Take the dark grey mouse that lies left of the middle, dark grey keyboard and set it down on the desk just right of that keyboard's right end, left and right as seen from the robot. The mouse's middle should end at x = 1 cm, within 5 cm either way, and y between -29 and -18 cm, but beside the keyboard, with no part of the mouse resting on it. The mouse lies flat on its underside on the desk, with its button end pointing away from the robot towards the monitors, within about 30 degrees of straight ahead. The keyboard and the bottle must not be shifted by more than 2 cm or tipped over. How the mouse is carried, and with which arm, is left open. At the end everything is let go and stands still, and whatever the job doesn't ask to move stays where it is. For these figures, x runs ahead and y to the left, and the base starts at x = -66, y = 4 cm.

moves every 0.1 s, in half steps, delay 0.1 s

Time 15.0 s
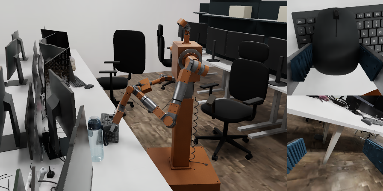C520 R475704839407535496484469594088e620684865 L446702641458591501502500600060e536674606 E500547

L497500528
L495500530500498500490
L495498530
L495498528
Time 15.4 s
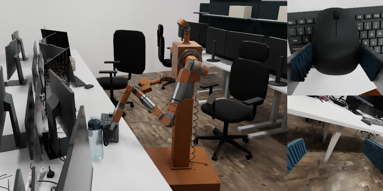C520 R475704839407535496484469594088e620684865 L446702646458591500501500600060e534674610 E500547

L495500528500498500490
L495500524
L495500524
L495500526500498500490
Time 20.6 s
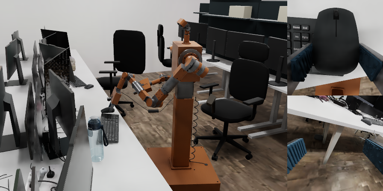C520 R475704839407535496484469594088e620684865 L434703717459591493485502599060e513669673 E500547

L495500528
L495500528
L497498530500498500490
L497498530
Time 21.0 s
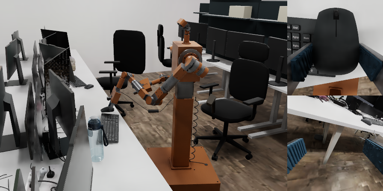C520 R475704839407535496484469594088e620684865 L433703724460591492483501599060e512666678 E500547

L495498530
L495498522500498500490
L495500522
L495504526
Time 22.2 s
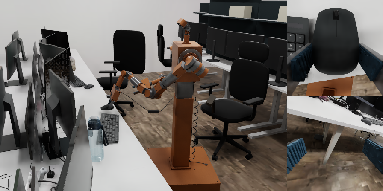C520 R475704839407535496484469594088e620684865 L430705739460591492482501598060e510659689 E500547

L500514508
L500514506
L500512506
L500510506
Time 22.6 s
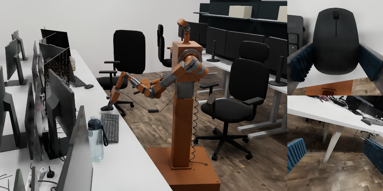C520 R475704839407535496484469594088e620684865 L429708740459591491482501598060e510658690 E500547

L500510506
L500510506
L498508506
L500508504
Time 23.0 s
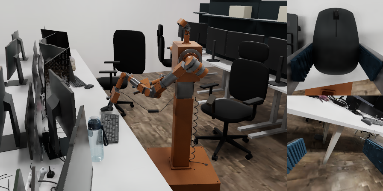C520 R475704839407535496484469594088e620684865 L429710741459591491482501598060e510658691 E500547

L500508502
L500508502
L500508500
L500508500
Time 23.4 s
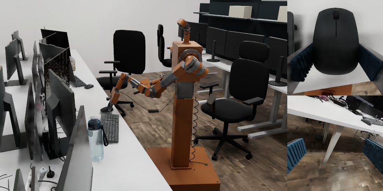C520 R475704839407535496484469594088e620684865 L429711742459591491482501598060e511658691 E500547

L500508500
L500508500
L500508500
L500508500
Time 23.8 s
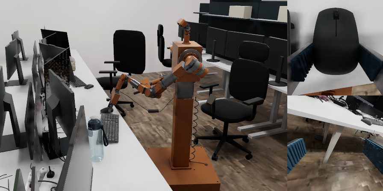C520 R475704839407535496484469594088e620684865 L429713742459591491482501598060e511658691 E500547

L500508500
hold
hold
hold
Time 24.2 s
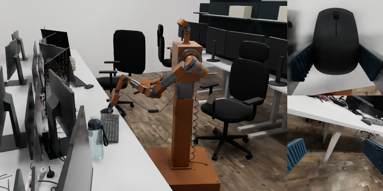C520 R475704839407535496484469594088e620684865 L429714742459591491482501598060e511658691 E500547

hold
L500500500500498500522
L500500500500498500522
L500500500500500500516
hold
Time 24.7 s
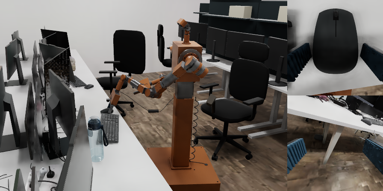C520 R475704839407535496484469594088e620684865 L429714742459591491481501598080e511658691 E500547

hold
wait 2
L504488500
L506476500
L506472502
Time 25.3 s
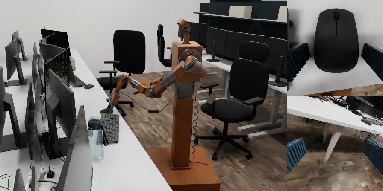C520 R475704839407535496484469594088e620684865 L430712742460591491481502598081e511658691 E500547

L504480502
L504480502
L506476502
L508472502
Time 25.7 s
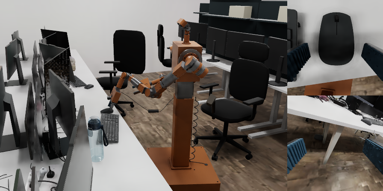C520 R475704839407535496484469594088e620684865 L431708742460591491481502598081e511658692 E500547

L508472502
L508472504
L506478502
L506478502
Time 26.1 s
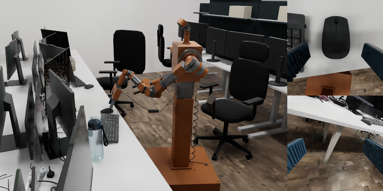C520 R475704839407535496484469594088e620684865 L432703743459591491481502598081e511657692 E500547

L510476502
L510474504
L510474504
L510472502
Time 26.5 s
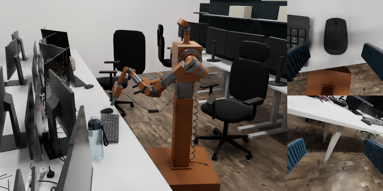C520 R475704839407535496484469594088e620684865 L435697743460591491481502598081e510656692 E500547

L508476502
L504488502e492492494
Le492496494
hold
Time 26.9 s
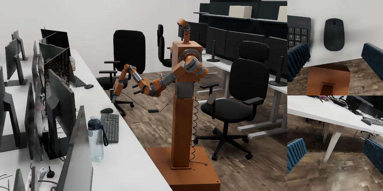C520 R475704839407535496484469594088e620684865 L436694744460591491482501598081e510655693 E500547

hold
hold
hold
hold
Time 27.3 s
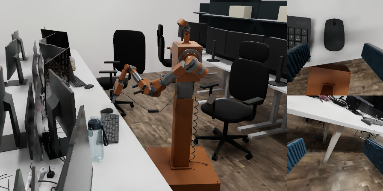C520 R475704839407535496484469594088e620684865 L436694744459591491482501598081e509655692 E500547

hold
hold
hold
hold
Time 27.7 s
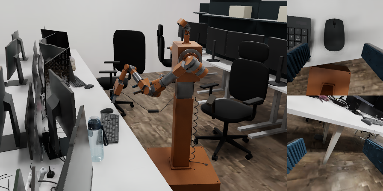C520 R475704839407535496484469594088e620684865 L436694744459591491482501598081e509655692 E500547

hold
hold
hold
hold
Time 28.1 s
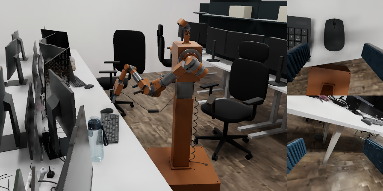C520 R475704839407535496484469594088e620684865 L436694744459591491482501598081e509655692 E500547

done
